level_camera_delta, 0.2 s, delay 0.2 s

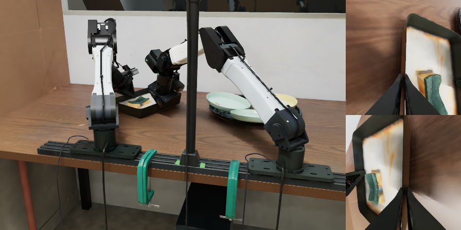R -48 400 1263, -12 82 56, 69 48 -55, 8. L -172 403 1396, 57 78 25, 73 -35 -58, 6. Camera 438, 0 33 94, 100 0 0

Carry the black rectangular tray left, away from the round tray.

R502531491493499499493 L498531490496503504494
